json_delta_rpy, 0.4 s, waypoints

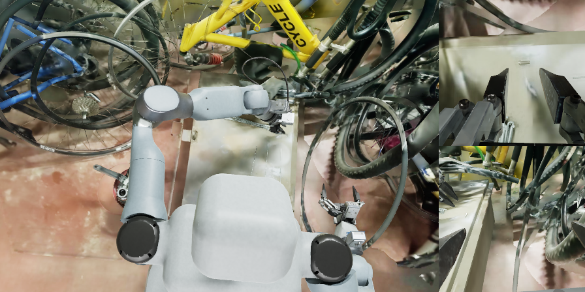R 252 -370 419, 95 0 -31, 0 -100 1, 101. L 488 -199 315, 3 -51 -86, -100 6 -7, 30. Camera -25 38 1526, 33 2 -94, 8 -100 1

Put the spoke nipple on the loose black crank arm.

{"right": {"position": {"x": 0.1, "y": 0.1, "z": -0.1}}, "left": {"position": {"x": 0.5, "y": -17.4, "z": -17.2}, "rotation": {"roll": -1.3, "pitch": 0.4, "yaw": 3.2}}}
